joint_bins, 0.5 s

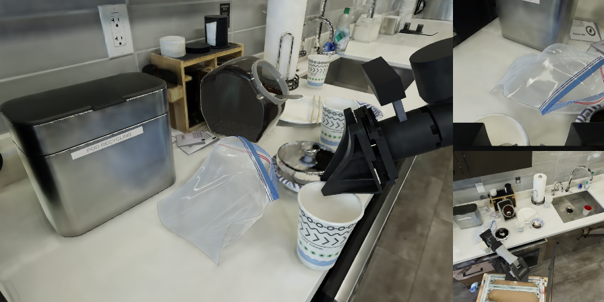R joints 49 66 48 -12 -1 0, 232 268 111, 56 66 -51, 76 -65 0, 26. Camera 1 567 384, 75 -39 -53, -46 -89 1

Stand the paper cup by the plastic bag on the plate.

128 129 128 129 128 128 88
